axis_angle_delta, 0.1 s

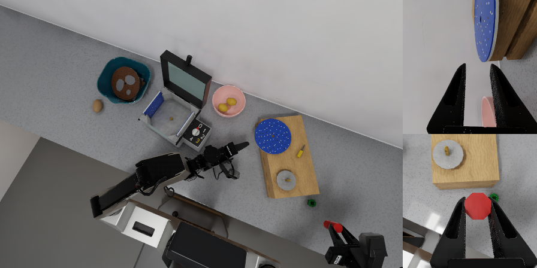R 239 -363 280, 64 30 -70, 42 -91 1, 24. L 409 -63 123, 71 -69 -14, -10 9 -99, 27. Camera 204 38 907, 22 9 -97, 38 -92 0

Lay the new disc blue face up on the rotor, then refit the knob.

right position: 0.0 0.0 0.0; rotation: 0.80 -0.07 -0.60 0.1; gripper: 1.8
left position: -0.1 -0.9 -0.5; rotation: -0.04 -0.47 -0.88 1.0; gripper: 2.8
